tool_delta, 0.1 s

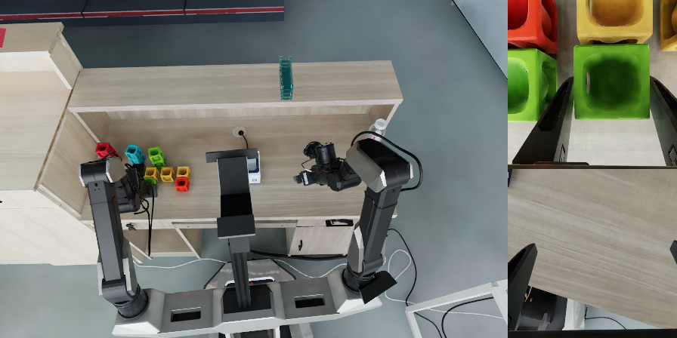R 173 968 536, -23 82 52, 95 6 32, 106. L -436 1086 551, 0 77 64, 100 0 0, 52. Camera 1108, -2 87 50, 100 2 0

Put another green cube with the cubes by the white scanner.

L528501476501501499507
